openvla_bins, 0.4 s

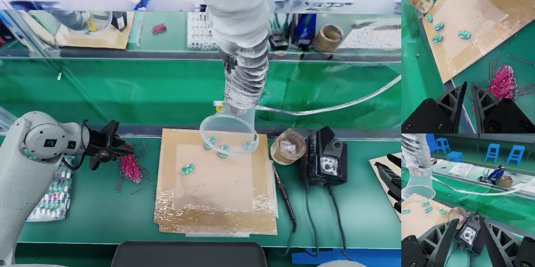R 397 61 544, -30 -50 81, 93 -33 14, 38. L -209 51 768, 56 19 80, -47 88 12, 12. Camera 840, 0 -35 -94

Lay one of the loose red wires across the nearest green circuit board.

128 128 128 128 128 128 117 161 128 143 149 126 210 36
